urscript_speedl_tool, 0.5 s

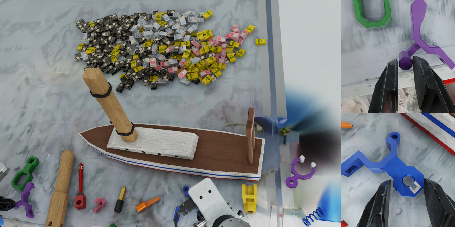R -76 713 248, -37 70 61, 86 1 51, 33. L -529 686 282, 12 95 29, 91 1 -42, 14. Camera 717, -17 81 56, 98 21 0

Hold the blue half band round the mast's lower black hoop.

speedl(in_tool([0.000, 0.000, 0.000, 0.00, 0.00, 0.00]), a=5) # right
rq_move(255) # right
speedl(in_tool([-0.003, 0.002, 0.016, -0.01, 0.01, -0.01]), a=5) # left
rq_move(255) # left
